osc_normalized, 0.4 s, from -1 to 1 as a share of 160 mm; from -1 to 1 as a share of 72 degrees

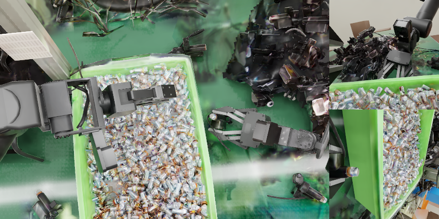R 320 -128 55, 44 77 -46, 90 -37 25, 39. L 364 -5 208, 10 -93 -34, 14 35 -93, 30. Camera 159 29 860, 25 -4 -97, -16 -99 0

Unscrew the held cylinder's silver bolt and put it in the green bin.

[0.065, -0.001, 0.378, -0.295, 0.047, 0.063, 1.00, 0.000, 0.000, 0.000, 0.000, 0.000, 0.000, 0.44]
